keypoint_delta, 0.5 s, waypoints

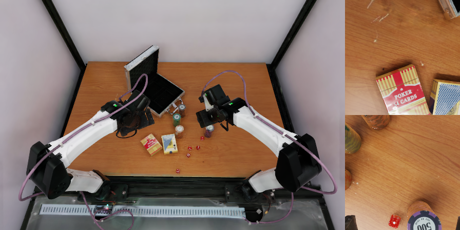R 142 788 470, -21 89 41, 92 3 40, 66. L -150 776 430, 6 92 38, 93 -20 32, 89. Camera 934, -1 85 52, 100 1 0

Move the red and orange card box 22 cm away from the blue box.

R538526468513509488501504492 L568536480448536473468493424
